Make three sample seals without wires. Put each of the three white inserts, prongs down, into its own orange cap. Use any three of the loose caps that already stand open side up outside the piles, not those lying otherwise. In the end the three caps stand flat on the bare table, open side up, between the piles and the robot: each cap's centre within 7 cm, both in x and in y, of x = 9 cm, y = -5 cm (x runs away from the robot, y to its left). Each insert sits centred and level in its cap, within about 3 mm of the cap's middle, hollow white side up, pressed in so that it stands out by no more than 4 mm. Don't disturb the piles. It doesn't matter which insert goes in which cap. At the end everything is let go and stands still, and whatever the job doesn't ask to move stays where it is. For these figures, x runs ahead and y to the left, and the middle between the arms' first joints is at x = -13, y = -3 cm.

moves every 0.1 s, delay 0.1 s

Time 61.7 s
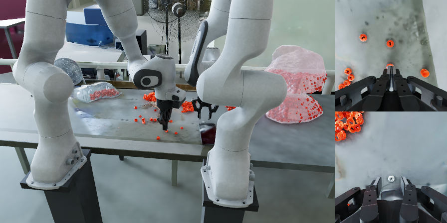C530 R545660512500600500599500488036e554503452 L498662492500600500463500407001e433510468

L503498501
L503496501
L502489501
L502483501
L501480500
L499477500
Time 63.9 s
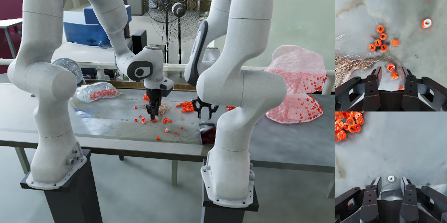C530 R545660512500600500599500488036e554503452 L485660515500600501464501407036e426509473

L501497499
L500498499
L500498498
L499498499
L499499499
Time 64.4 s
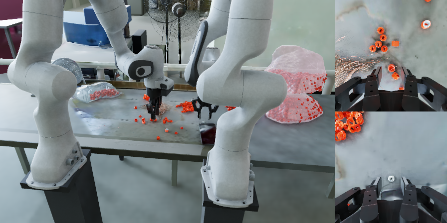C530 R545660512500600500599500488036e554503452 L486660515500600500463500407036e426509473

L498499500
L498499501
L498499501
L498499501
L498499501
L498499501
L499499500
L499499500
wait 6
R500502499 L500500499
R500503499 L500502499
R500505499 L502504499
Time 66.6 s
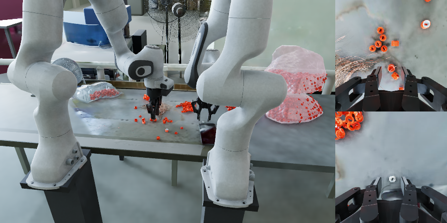C530 R544662511499600500599501488036e555504454 L485660515500600499463500407036e426509473

R501504501 L505515498
R501502501 L505514499
L505513500
L505512501
L505511501
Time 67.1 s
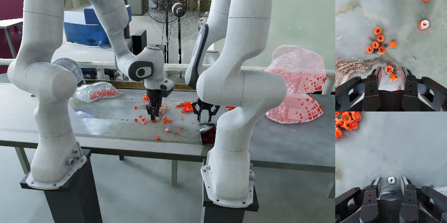C530 R545663511499600499599501488036e555505456 L485661514500600499463499407036e427510474

L505510502
L504508502
L504504503
L503501503
L501498503
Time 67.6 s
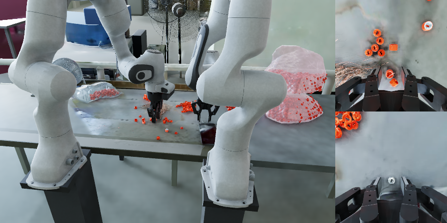C530 R544663511500600500599500489036e555505456 L487664514500600499463499407036e429511476

L500497501
L499497500
L498498499
L498498499
L498498499
L498498499
L498498499
L498498499
L498498499
L498498499
L498498499
L498498499
L498498499
L498498499
L499498499
L499498499
L499498499
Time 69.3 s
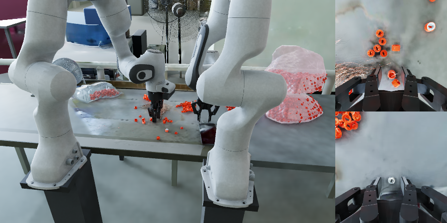C530 R545663511500600500599500488036e555505456 L487664515500600500463500407036e429512476

hold
hold
hold
hold
hold
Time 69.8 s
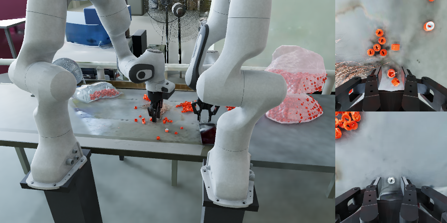C530 R545663511500600500599500488036e555505456 L486663515500600500463500407036e429511475

hold
hold
R499500500500500500464 L501500500500500499464
R499500500500500500464 L501500500500500499464
R499500500500500500467 L500500500500500499466
R499500500500500500482 L500500501500500499481
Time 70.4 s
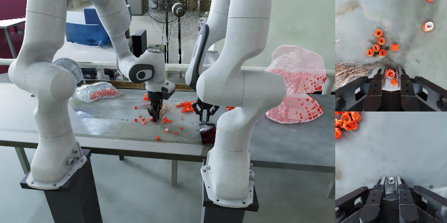C530 R545663511500600500599500488005e555505456 L487663514500600500463500407014e429511475

R499500500500500500494 L500501501500500499487
R499500500500501500494 L500501501500500499487
R499500500500501500494 L501501500500501500487
hold
hold
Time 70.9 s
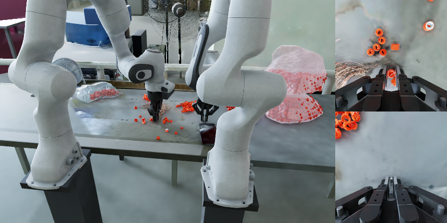C530 R545663511500600500599500488006e555505456 L486663515500600500463500407014e429511475

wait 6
R499497500 L500498501
R500495500 L500495501
R500488500 L500488501
R501480499 L500481501
R502470497497504501494 L499477501
R504462495494507503494 L499476501
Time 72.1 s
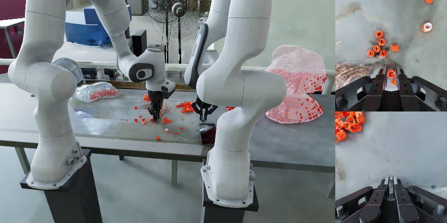C530 R543662512499600500599501487006e554504454 L487662514500600500462500408014e428510474

R504454493490510506494 L500481485
R504450493487513508494 L502487469
R503449491483518512494 L504494445
R500450490480522514494 L507497428498497500490
R498455489477527518494 L506501438499496499490
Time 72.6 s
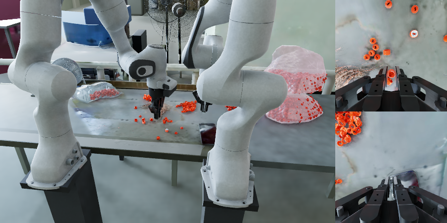C530 R543647510491598485595504468006e553499441 L489657507499600500459500409014e426507469

R497460490474531520494 L505503454500495499490
R495467490471536522494 L501506477500495499490
R494473491468539523494 L499508493500495499490
R491483493466542525494 L498510501501495499490
R490491495464543527494 L498511503501496499490
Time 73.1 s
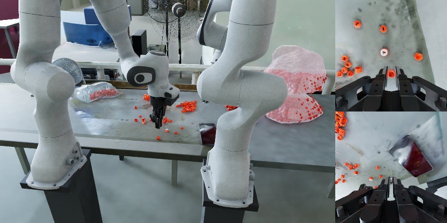C530 R543632504459584463572504430006e556499439 L490659493500600500459500409014e428506465

R490498496463545528494 L500512501500496499490
R491501497463546528494 L502513499499497500490
R491500499463546528494 L502513498499497500490
R492498499464545528494 L503512499500497500490
R493496500465544527494 L504511499500496499490
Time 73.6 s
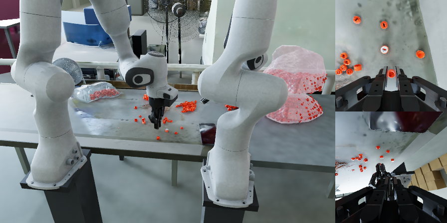C530 R540631500418547468525478406006e567505452 L489660493500600500460500409014e429507465

R493495500467543525494 L504511500500496499490
R494495499469542523494 L504510500499497499490
R494494498472540522494 L503509500499497500490
R495493499475537520494 L503508500499497500490
R497492499478534518494 L503508500499497500490
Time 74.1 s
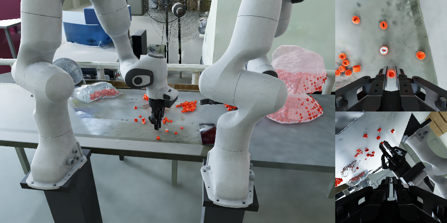C530 R537631497401512505488437423006e579511459 L489661493500600501460501408014e430507466

R498493501481529515494 L503508501499497500490
R500493502484526513494 L504507501500497500490
R501493504489521510494 L504506501
R502494505492518508494 L505503501
R503494507496513505494 L504501501
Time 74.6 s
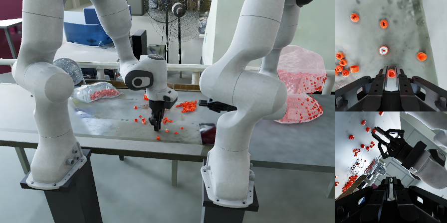C530 R536631495404503528481420443006e582512458 L489663493500600500462500407014e431508467

R503495507499510503494 L503499502
R504495508501508502494
R504495508502507502494
R504495508502507501494
R504495508502507501494
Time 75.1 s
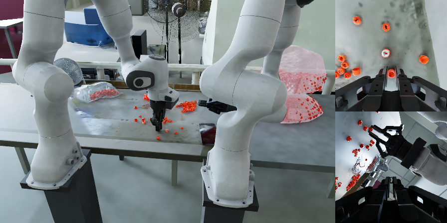C530 R536631496405502532481417447006e583512458 L491663493500600500463500407014e431508467

R503495506502506501494
R502496503503504500494
R501497501503502500494
hold
hold
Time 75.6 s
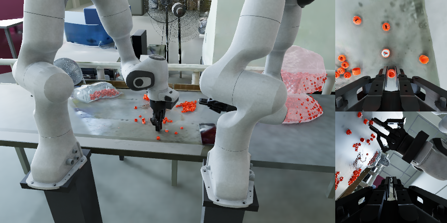C530 R537629497407500537479417448006e583512457 L491663493500600500463500407014e431508467

hold
hold
hold
L499499500500500500523
L499499500500500500523
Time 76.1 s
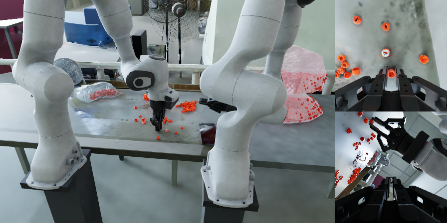C530 R537629497407500538479418446006e583512457 L490663493500600500463500407013e431508467

L499499500500500500523
L499499500500500500513
hold
hold
hold
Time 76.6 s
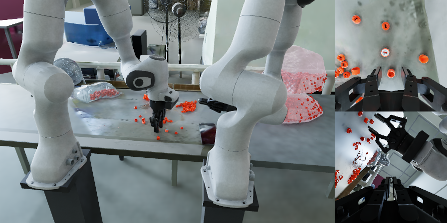C530 R537629497407500538478418446006e583512457 L490663493500600500463500407036e431508467

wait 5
L500498500
L500496500
L500490499
L500483499
L501474499498499498500
L503466499495497497500
L506460500490494494500
L507456501485491492500
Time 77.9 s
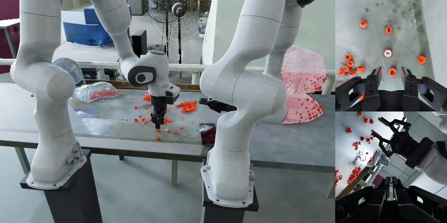C530 R537629497407500538479418446006e583512457 L492656493502600496467497406036e427505464

L512454502479486488500
L519454504474483485500
L527456505469479481500
L533458506465476479500
L539464507461473476485
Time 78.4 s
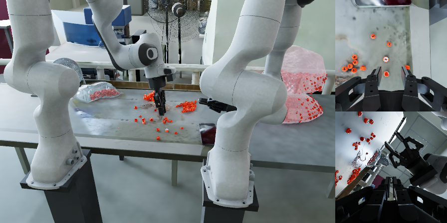C530 R537629497407500537479418446006e583512457 L496641494520593470486472405036e419502460

L542469508458471474485
L545480510456470473486
L546491512455469472500
L546500515456469472500
L546505516458470473500
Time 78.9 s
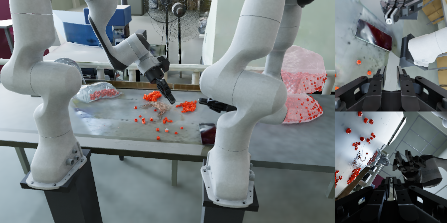C530 R537629497407500537479418446006e583512457 L508628496560558445506429430021e416505469

L545507515462472475500
L544506515465474477500
L542505512471477480500
L541503510476480483500
L537502507483485487500
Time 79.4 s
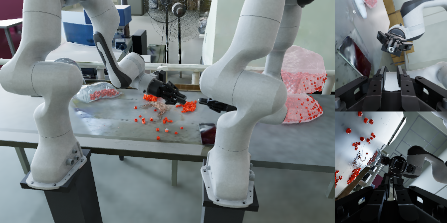C530 R537629497407500537479418446006e583512457 L520629498587515452501404472021e415517491

L533501506489488490500
L525501506494492493500
L519502506498494495500
L514502506500495496500
L511503506500495496500
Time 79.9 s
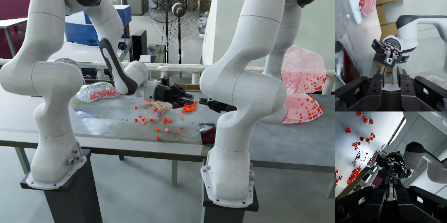C530 R537629497407500537479418446006e583512457 L527628498591503459496401484021e416524497

L510504505500495497500
L509504505500495497500
L509504505500496497500
L509505504500496497500
L508505503500497497500
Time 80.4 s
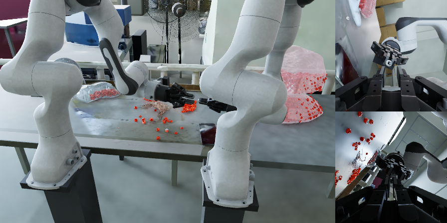C530 R537629497407500537479418446006e583512457 L528628499592502460495401485021e416524498

L506504502500498498500
L504503501
L503501501
hold
hold
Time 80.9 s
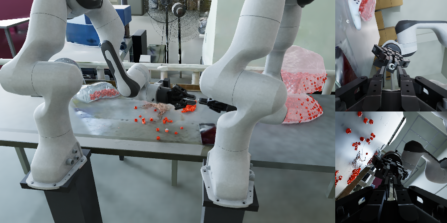C530 R537629497407500537479418446006e583512457 L530630499593499463493401485021e417527500

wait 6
L498500500
L498500500
L498500500
L498500500
L498499500
L498499500
L498500499
L498500499
L498501498
